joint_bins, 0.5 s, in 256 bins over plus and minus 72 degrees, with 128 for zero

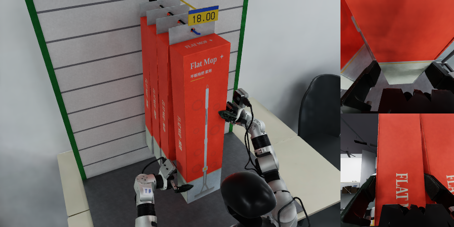R joints -105 -40 7 58 75 32 70, 340 -60 519, -1 79 61, 100 3 -1, 82. L joints -70 51 -26 22 -42 22 -79, 329 47 219, 1 -96 -26, -100 -1 -2, 81. Camera -360 359 1104, 74 -28 -61, -38 -93 -3

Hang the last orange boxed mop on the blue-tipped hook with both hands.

153 119 119 99 135 128 115 255 133 142 135 126 124 132 130 255
